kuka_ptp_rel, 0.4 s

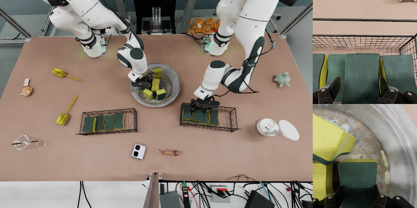R joints 39 25 13 -123 -7 148 59, 344 -78 39, -2 1 -100, -5 -100 -1, 55. L joints -25 22 6 -129 49 176 -60, 581 299 80, 42 -6 -91, -12 -99 1, 73. Camera 829 25 931, -34 -1 -94, 0 100 -1

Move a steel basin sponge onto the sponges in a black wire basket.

R: PTP_REL {A1 -0.98, A2 -8.84, A3 1.49, A4 0.54, A5 3.45, A6 -9.15, A7 -2.19}
R: GRIP(15.1)
L: PTP_REL {A1 -12.29, A2 -10.60, A3 4.53, A4 -6.90, A5 15.71, A6 -5.31, A7 -23.58}
L: GRIP(87.7)
